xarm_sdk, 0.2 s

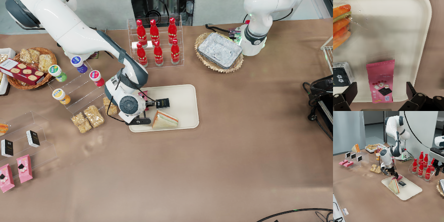R 393 392 57, -41 -1 -91, 2 -100 0, 87. Camera 842 548 1054, -37 -2 -93, 5 100 -4
arm.set_servo_cartesian([393.4, 392.2, 57.1, 179.9, 23.9, 1.0])
arm.set_gripper_position(847)

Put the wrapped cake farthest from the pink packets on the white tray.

arm.set_servo_cartesian([403.6, 348.0, 85.8, 179.8, 23.2, 4.6])
arm.set_gripper_position(850)
